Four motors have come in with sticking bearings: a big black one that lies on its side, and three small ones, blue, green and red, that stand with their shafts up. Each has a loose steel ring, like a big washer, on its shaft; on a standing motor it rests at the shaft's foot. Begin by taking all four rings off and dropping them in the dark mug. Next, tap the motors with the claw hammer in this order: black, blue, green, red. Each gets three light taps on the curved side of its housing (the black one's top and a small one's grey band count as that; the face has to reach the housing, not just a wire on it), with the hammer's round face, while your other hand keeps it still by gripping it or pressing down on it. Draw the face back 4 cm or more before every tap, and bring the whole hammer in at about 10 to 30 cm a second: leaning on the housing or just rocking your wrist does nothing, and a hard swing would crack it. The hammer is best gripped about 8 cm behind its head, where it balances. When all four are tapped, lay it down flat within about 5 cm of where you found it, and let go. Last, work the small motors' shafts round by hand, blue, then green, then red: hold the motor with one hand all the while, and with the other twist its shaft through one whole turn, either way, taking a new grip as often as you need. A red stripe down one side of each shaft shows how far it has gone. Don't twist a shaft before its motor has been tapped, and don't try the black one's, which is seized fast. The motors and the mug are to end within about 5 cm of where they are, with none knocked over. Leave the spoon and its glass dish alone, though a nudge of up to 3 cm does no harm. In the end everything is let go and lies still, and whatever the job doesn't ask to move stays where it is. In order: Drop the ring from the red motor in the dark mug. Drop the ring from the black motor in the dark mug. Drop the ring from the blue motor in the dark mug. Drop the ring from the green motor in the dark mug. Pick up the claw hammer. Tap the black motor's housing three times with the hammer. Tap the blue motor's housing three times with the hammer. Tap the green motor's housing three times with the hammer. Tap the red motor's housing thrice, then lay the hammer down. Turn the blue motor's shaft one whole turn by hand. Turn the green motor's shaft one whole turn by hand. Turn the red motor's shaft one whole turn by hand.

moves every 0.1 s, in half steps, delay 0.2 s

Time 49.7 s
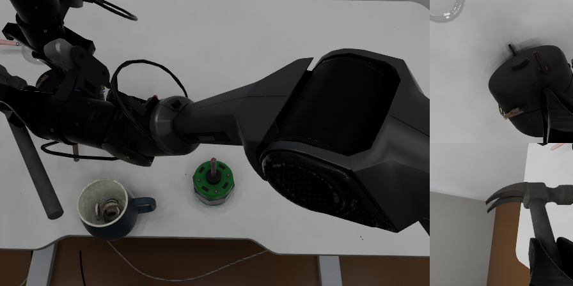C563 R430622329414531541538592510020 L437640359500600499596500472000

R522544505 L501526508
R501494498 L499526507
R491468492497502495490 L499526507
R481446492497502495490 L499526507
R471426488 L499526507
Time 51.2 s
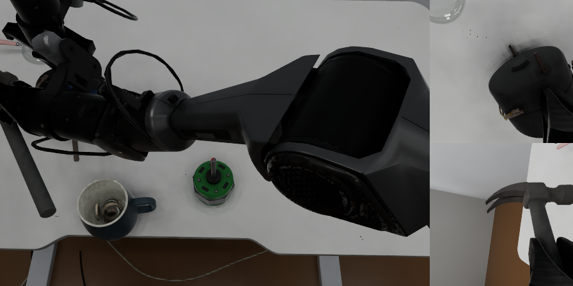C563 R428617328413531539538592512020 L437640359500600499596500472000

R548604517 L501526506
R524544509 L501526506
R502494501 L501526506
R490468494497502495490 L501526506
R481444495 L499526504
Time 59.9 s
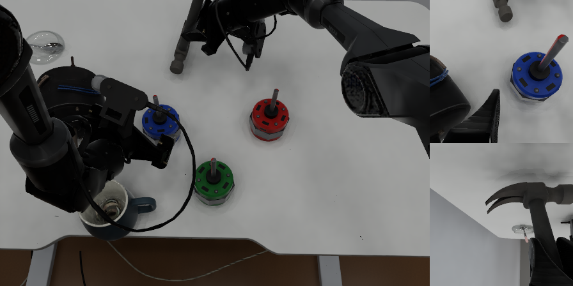C563 R488645386426564522476506403020 L473650337532571563589500454100

R497506482492496504490 L502498501
R499500492
hold
hold
hold
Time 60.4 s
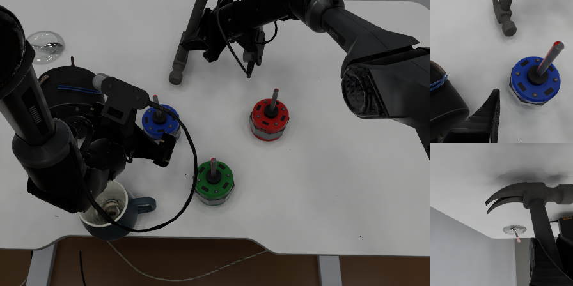C563 R488647382425564517478500402020 L473650338533570564589500454100

R498498499 L505518509
R500498497 L509534521
L509528518
R498496499 L507528519
R499496502 L505528519
R497496503 L506530521
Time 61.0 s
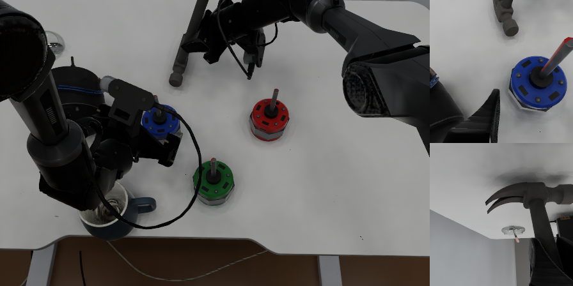C563 R488647381424564515479498402020 L475655340532570564589501454100

R497496503 L503518515
R499496504 L503514513
R497496503 L504514511
R497496503 L504516511
R497496500 L504516511
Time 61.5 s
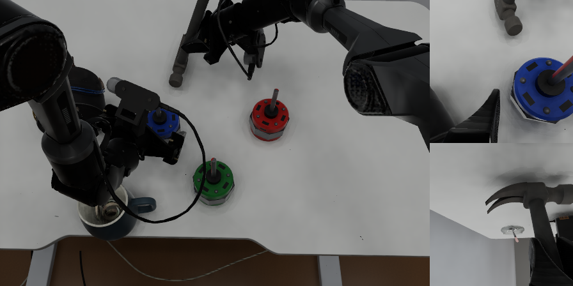C563 R488647381424563516479499402020 L476659343532570564589501455100

L502516510
L501516511
L501512508
L501506506
L499504502
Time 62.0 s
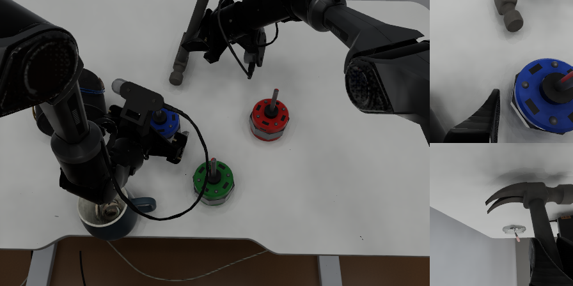C563 R489646382425563517478500403020 L477662345532569565589501455100

hold
hold
hold
hold
hold
hold
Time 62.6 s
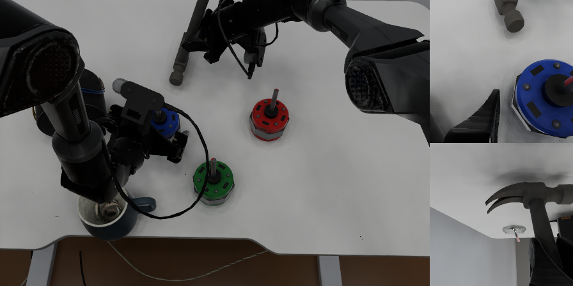C563 R489646382425563517478500403020 L477662346532569564589500455100

hold
R498502490 L500502500498500499460
R495502481 L500500500498500499460
R489504454 L500500500500500500473
R481502432 L498500499500500500485
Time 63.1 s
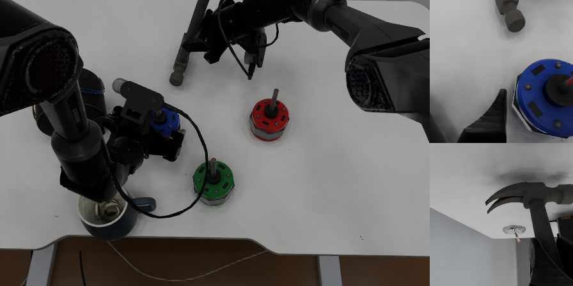C563 R489647380425564517477499403020 L477663345533570564589500454074

R475502414 L500500500500500500485
R472502409 L500500500500500500485
R472502409
R475502409
R490500465
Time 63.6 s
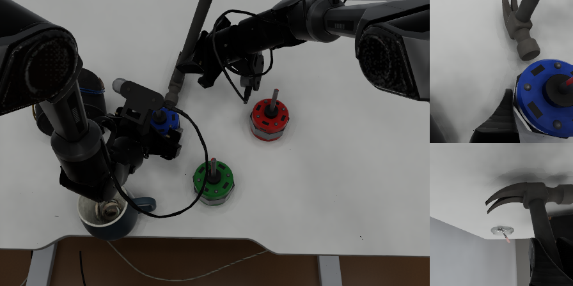C563 R486647365426564519476500403020 L477663346533570564589500454074

R495502506493492505490
R497504534491490505490
R505504554492490504490
R520506566494492501490
R528508570496494499490
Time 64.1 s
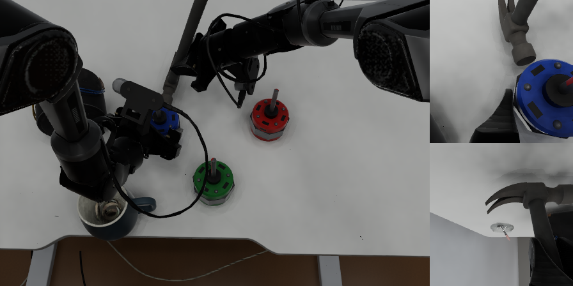C563 R484645370425563521475502403020 L477663345533570564589500454074

R524512549494494498490
R517514527494494498490
R505516494493494496490
R499516473494494498490
R489516441494494498490
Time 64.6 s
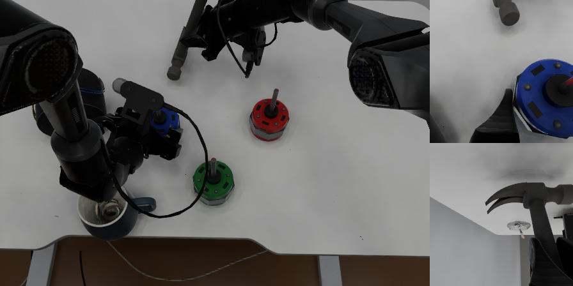C563 R489645383425562521474502403020 L477663345533570564589500454074

R482512422496494499490
R475504411
R471500410
R472498409
R475500409
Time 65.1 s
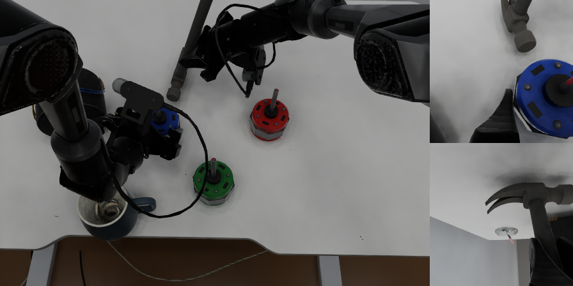C563 R487647369425564518476499403020 L477663345533570564589500454074

R488500464
R495502506496492505490
R497504534493488505490
R506504555495488503490
R519504565494492501490
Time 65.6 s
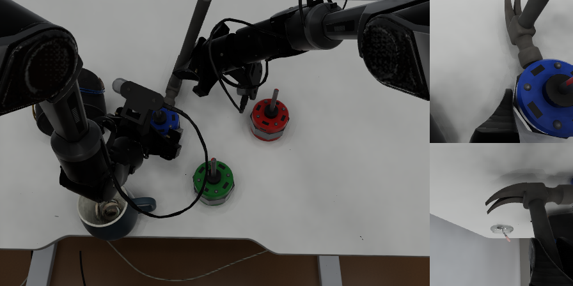C563 R484645367426563522474502404020 L477663345533570564589500454074

R528508570493494499490
R521512549494494498490
R517514527493494496490
R508516494493494496490
R499516473494494498490
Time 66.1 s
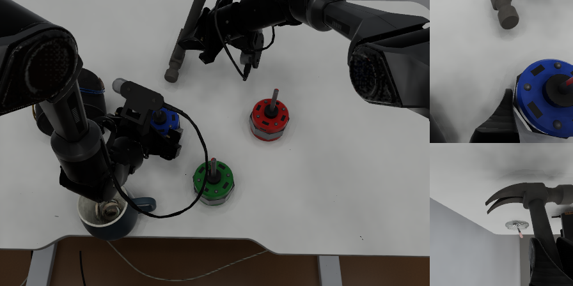C563 R488644383425562522474502403020 L477663345533570564589500454074

R489516441494494498490
R480512421497494500490
R474504413
R471500410
R472498409
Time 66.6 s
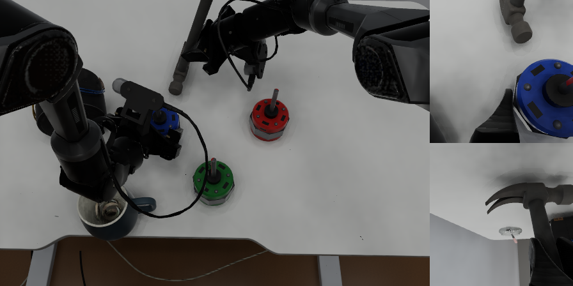C563 R488647372425564518476499403020 L477663345533570564589500454074

R475500409
R488500464
R495502506495492503490
R492504506492488504490
R499504520493488502490
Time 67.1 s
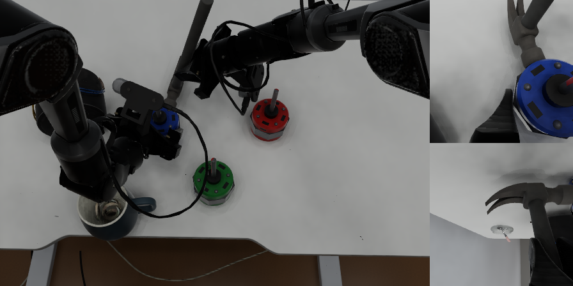C563 R485646365426564523473503404020 L477663345533570564589500454074

R508506528493490502490
R511510533494492501490
R511512517494492501490
R509512511494492501490
R506512505494492501490
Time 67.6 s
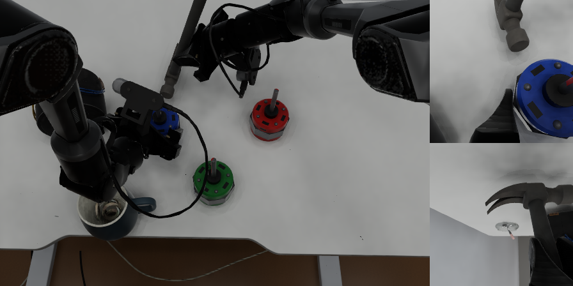C563 R486645373425563522474502403020 L477663345533570564589500454074

R503512505494492501490
R505510507496494499490
R508510506496494499490
R508510506496494499490
R508510506496494499490
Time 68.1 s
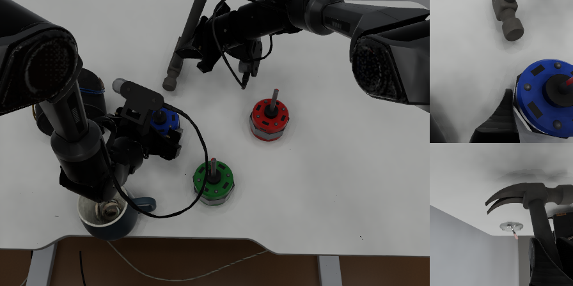C563 R486645377425562521475502403020 L477663345533570564589500454074

R508510506494496498490
R507510501494496498490
R505510497496496499490
R506512492496496499490
R505512491
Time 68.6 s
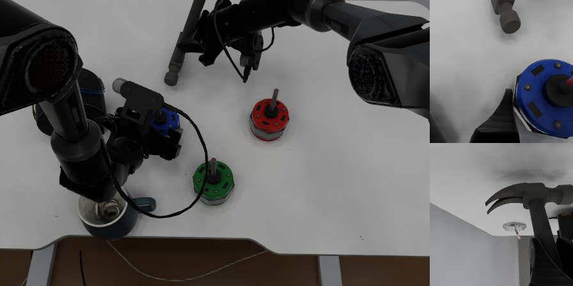C563 R487645380424562520475501403020 L477663345533570564589500454074

R504512493
R504510493
R505510494
R504506495
hold
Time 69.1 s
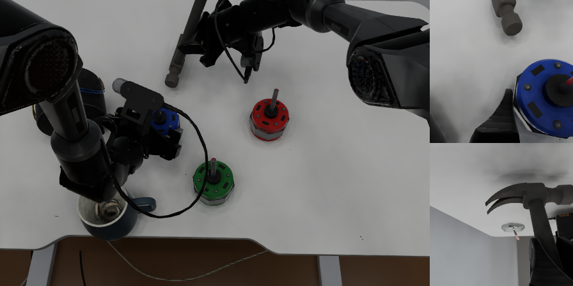C563 R487646379424563518477499403020 L477663345533570564589500454074

hold
hold
hold
R509488489497498495490 L500500500500500500527
R518476476493498489490 L500500500500500500527
R524468468492498485490 L492474485500500500519
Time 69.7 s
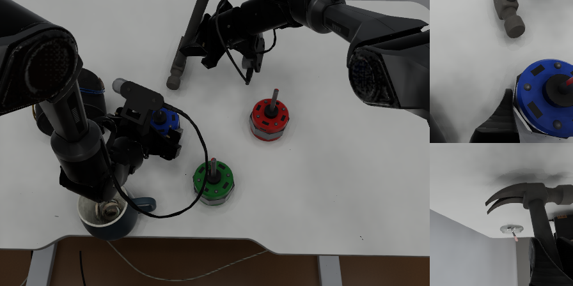C563 R488646378425564517477499403020 L477663346533570564589500454081

R525466467492500485490 L483452467
R522472474493500489490 L481444466
R524480471493500489490 L485438459
R527482468492500488490 L487432453500502500500
R523488472493500489490 L494442461
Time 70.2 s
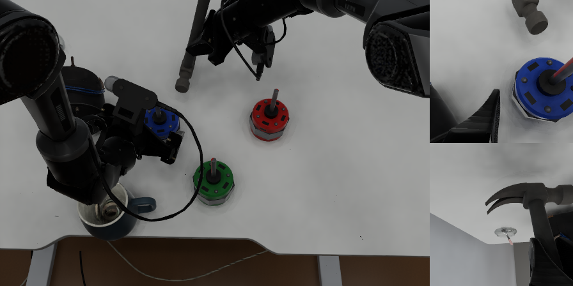C563 R492640373430570513478496403020 L474656341533570563589500454099

R528490469493500489490 L508460450500508503500
R534490463495500491490 L520478433496512507500
R540496455495500491490 L534486422495518509500
R543504455498498490490 L540492418495520509500
R542514457502496491490 L543498421495520509500
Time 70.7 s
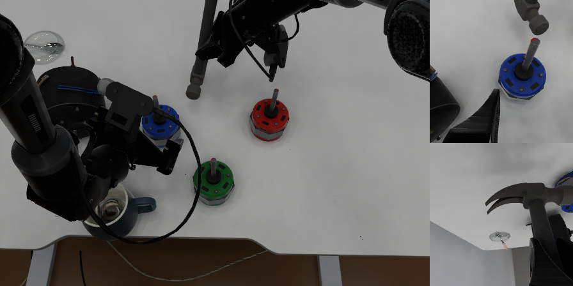C563 R497636366434575509478492403020 L478648331536571561586501449099

R542522457504494495490 L546500424495520506500
R535530461506492499490 L547500435495516506500
R526532469506492502490 L545500446495510503500
R518530476507492504490 L537500458496506502500
R510522482504496501490 L525496476
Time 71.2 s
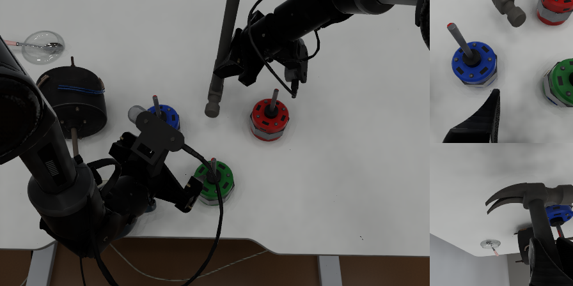C563 R505639358436576507483494402020 L487649317540575553579502438099

R504522485503496503490 L523494482500504500500
R502522486503494503490 L521496484
R500524484503494503490 L524496484498502499500
R501530483500494503490 L520496485
R503532481 L516498487
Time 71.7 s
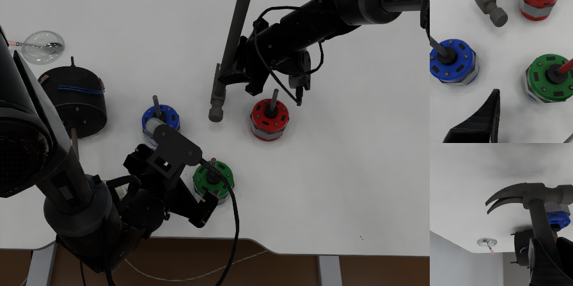C563 R505640357433574509487500401020 L493649313541576551578500437099

R502532478497496500490 L514498486499502502500
R502530478499494502490 L514498486
R501528480499494502490 L514500486
R503526481 L509498489
R503522481 L504498493
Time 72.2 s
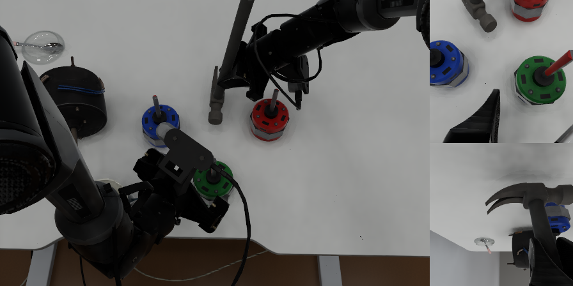C563 R505643357432573509490502401020 L496649311541576550577500437099

R503518481494498501490 L499498494
R501516483494500501490 L498498496
R501516483494500501490 L499498494
R503516481494498501490 L500498497
R503516484
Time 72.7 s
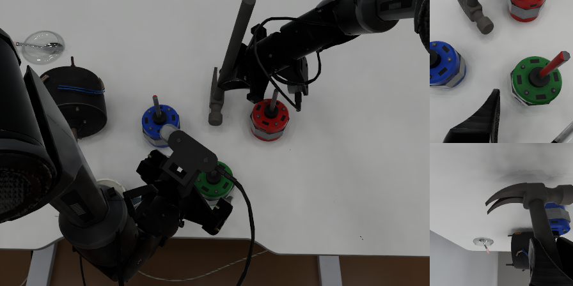C563 R505644357432573509490502401020 L497649310541576550577500436099

R502510488
R501504493
R498500496
R498498496
hold
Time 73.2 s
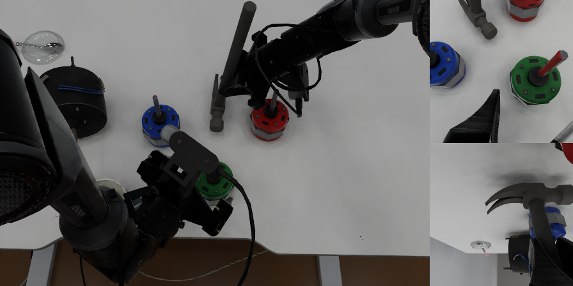C563 R506646355432573507490500400020 L497649310541576550577500436099

hold
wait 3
L505518507
R500498497 L513536513
L511534515
R498498496498502499490 L515534520
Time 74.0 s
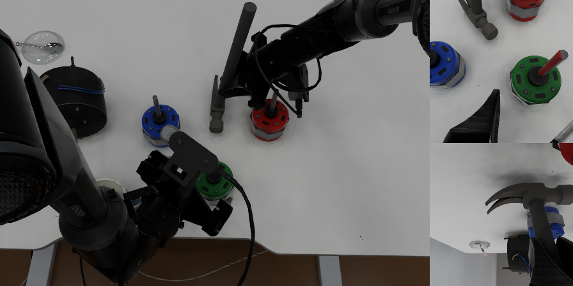C563 R505646354432573506491500400020 L497651310540577549577501436099

R498498499 L516530521
R498496499 L518532523
L513522516
L511520515
R499498502 L510518516
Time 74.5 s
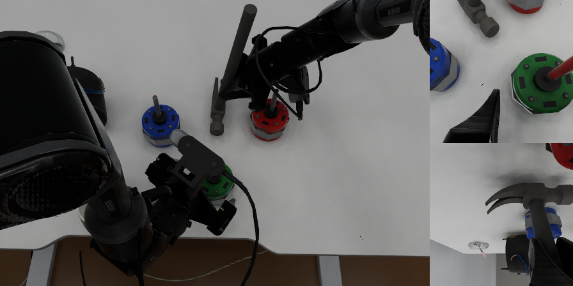C563 R506646353432573506491499400020 L499658313540577549577501436099

R497498500 L510518516
L510518516
L511518515
R500500500 L511518515
L508514512
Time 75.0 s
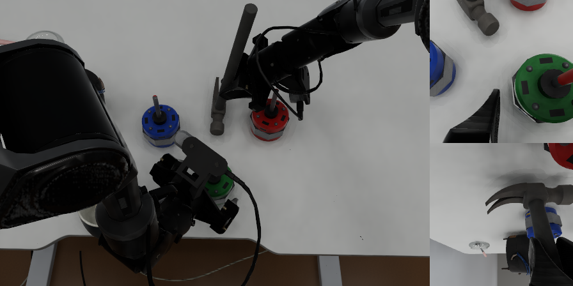C563 R506646353432573507490499401020 L500661314540577549577501436099

L507508511
L505504509
L505504509
L504504508
L504504508
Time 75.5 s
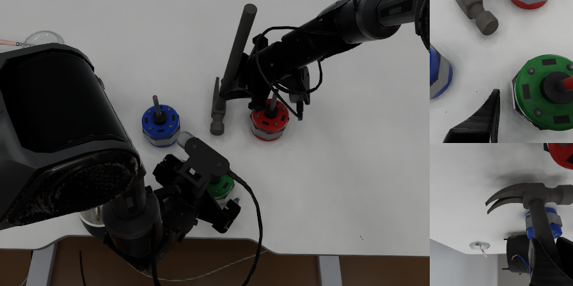C563 R506646353432573507489499401020 L501662315540577549577501436099

L502502507
L502500504
hold
hold
hold
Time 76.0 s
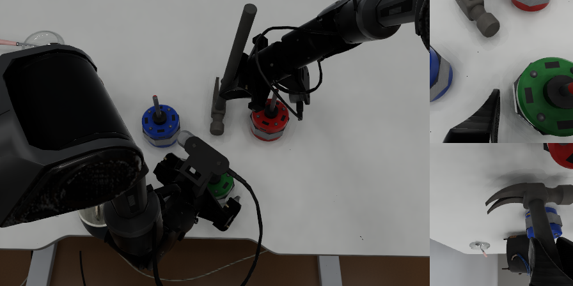C563 R506646353432573507489499401020 L501663316541577550577501436099

R499500489 L500500500498502499460
R497500479 L500500500498502499460
R493502452 L500500500500500500473
R491502430 L498500499500500500488
R490504416 L498500499500500500488
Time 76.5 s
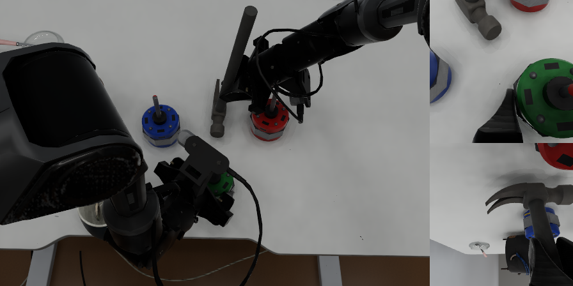C563 R506646350433574507489499401020 L501663316542576549576500436072

R489504410 L500500500500500500488
R489504413
R491502414
R494502466
R495506503493494502490
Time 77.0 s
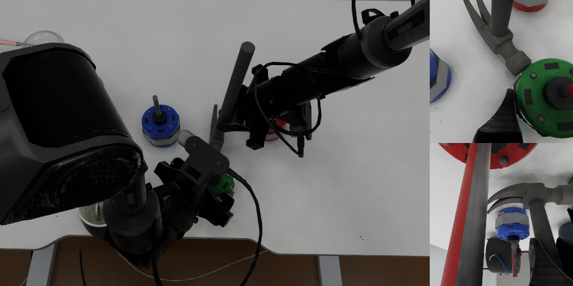C563 R505645336434574512487503401020 L501663316542576549576500435072

R495506535490492502490
R498504558492492504490
R505502575495494503490
R511504580
R511506559
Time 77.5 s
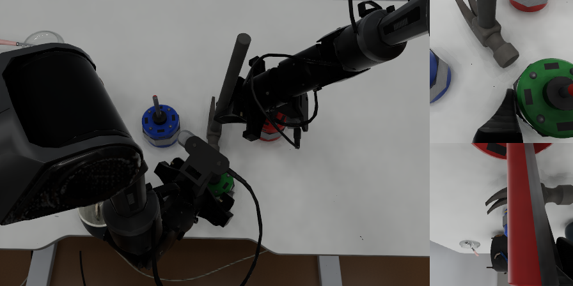C563 R503645344433573509488502401020 L501663316542576549576500435072

R509508536496496499490
R504508501496496499490
R501510480496496499490
R498510449494496501490
R496508424
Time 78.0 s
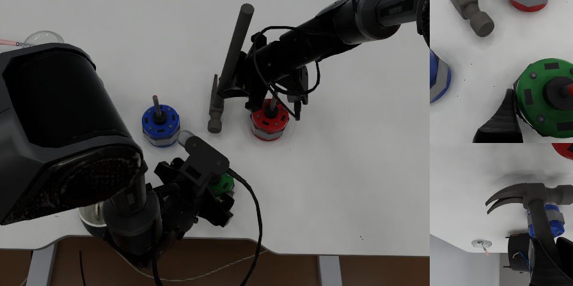C563 R505645353433574509488501401020 L501663316542576549576500435072

R492504413
R488502412
R488502412
R489502413
R496502468
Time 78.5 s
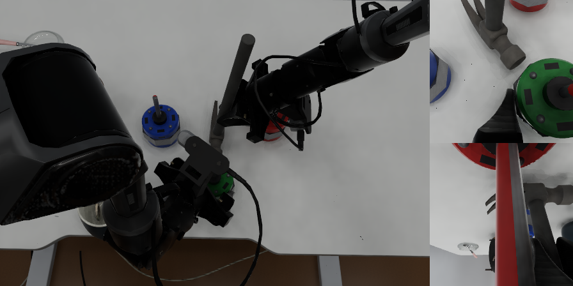C563 R504646337433574508488500401020 L501663315542576549576500435072

R496506505493494502490
R495508535490492502490
R500506560492492504490
R505504575495496503490
R511502580
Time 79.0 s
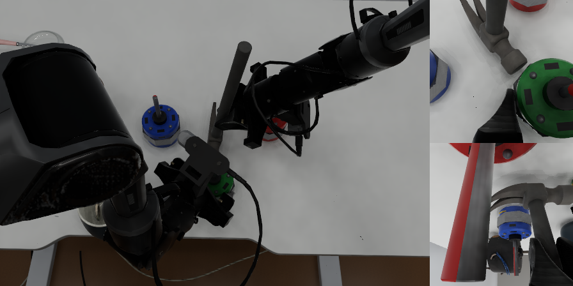C563 R503645340433574509488502401020 L501663315542576549576500435072

R511506559
R509506536496496499490
R503508503496494499490
R501510480496494499490
R498510449494496501490
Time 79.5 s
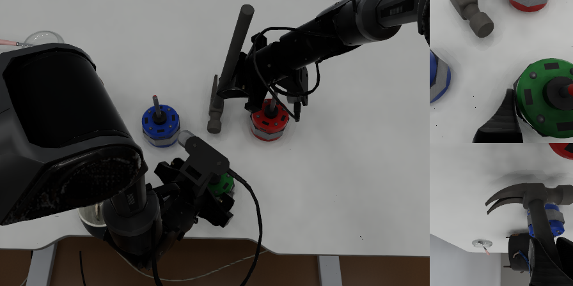C563 R505645353433573510487502401020 L501663315542576549576500435072

R496510424
R494506411
R488504409
R488502412
R489502413
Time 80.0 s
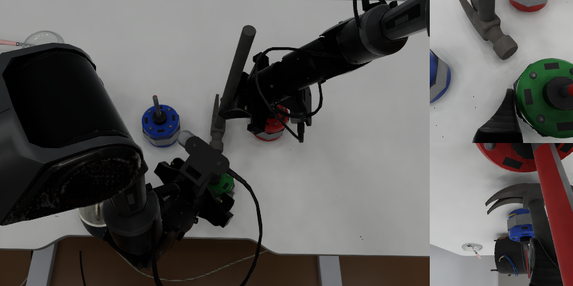C563 R505646339433574507488499401020 L501663315542576549576500435072

R496502468
R495506506495494503490
R494506529492490504490
R498506543492492504490
R504504545495494503490
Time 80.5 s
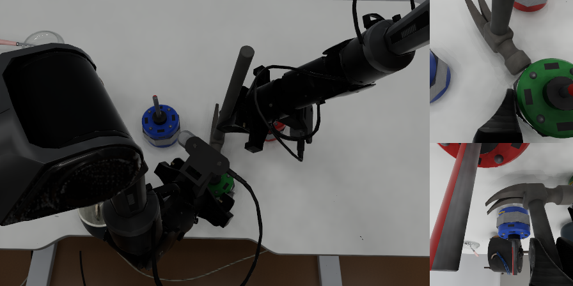C563 R504645337434574510487502401020 L501663315542577549576500435072

R507506529496496502490
R505506519494496501490
R503508515494494501490
R503506515496494502490
R503506515
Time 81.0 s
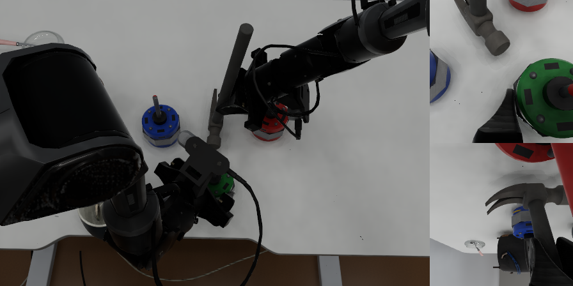C563 R504645346433574509488501401020 L501663315542577549576500435072

R504506514
R504506514
R505506512
R505506512
R504506508
